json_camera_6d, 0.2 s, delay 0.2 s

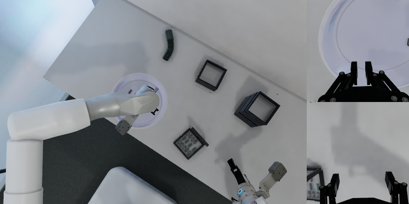R 307 246 1038, 8 -24 97, 63 77 14, 72. L -20 15 1090, 4 9 100, -74 -67 8, 13. Camera 1158, 0 -13 -99
{"right": {"position": [0.307, 0.246, 1.038], "rotation": [0.776, -0.593, -0.215, 0.625, 0.767, 0.142], "gripper": 0.072}, "left": {"position": [-0.020, 0.015, 1.090], "rotation": [-0.670, 0.741, -0.040, -0.741, -0.666, 0.084], "gripper": 0.013}}

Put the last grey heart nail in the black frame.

{"right": {"position": [0.307, 0.246, 1.038], "rotation": [0.776, -0.593, -0.215, 0.626, 0.767, 0.141], "gripper": 0.072}, "left": {"position": [-0.061, -0.021, 1.102], "rotation": [-0.635, 0.770, -0.059, -0.772, -0.631, 0.076], "gripper": 0.012}}
